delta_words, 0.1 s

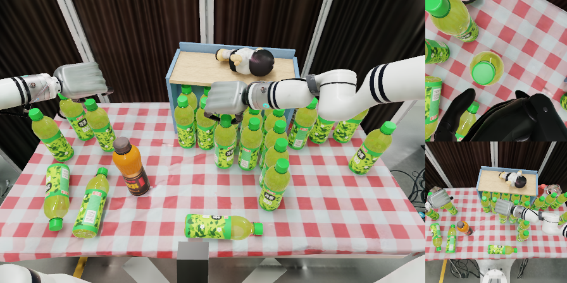R 38 492 491, 2 100 -9, -96 4 28, 29, tips -33 98 110, -52 121 132, -44 85 76, -55 85 59, -71 83 44. L -336 468 561, -10 98 19, 88 0 48, 46, tips 30 93 118, 50 129 136, 51 84 90, 60 82 69, 72 87 49. Camera 704, 0 76 65, 100 0 0

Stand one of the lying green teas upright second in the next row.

R right 3 down 5 away 7 tipaway 0 close 29t500500500i500500500 L left 13 down 9 away 6 tipaway 1 open 6i500500500
